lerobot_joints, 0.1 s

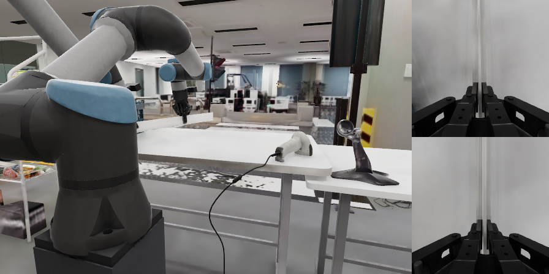R joints -172 -32 45 -112 -95 30, 855 -21 77, 16 -7 -98, -39 -92 0, 4. L joints -209 -69 121 -166 -87 -6, 585 91 81, 39 -16 -91, -39 -92 -1, 4. Camera -298 -522 225, 93 31 -19, 31 -95 0
{"right_j1.pos": -172.2, "right_j2.pos": -32.3, "right_j3.pos": 45.4, "right_j4.pos": -112.0, "right_j5.pos": -94.9, "right_j6.pos": 30.0, "right_grip.pos": 5, "left_j1.pos": -209.0, "left_j2.pos": -69.3, "left_j3.pos": 120.8, "left_j4.pos": -166.4, "left_j5.pos": -87.1, "left_j6.pos": -5.5, "left_grip.pos": 5}

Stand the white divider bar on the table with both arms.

{"right_j1.pos": -173.0, "right_j2.pos": -31.9, "right_j3.pos": 45.1, "right_j4.pos": -111.4, "right_j5.pos": -95.1, "right_j6.pos": 32.1, "right_grip.pos": 0, "left_j1.pos": -208.0, "left_j2.pos": -68.2, "left_j3.pos": 119.2, "left_j4.pos": -166.0, "left_j5.pos": -88.8, "left_j6.pos": -1.9, "left_grip.pos": 0}
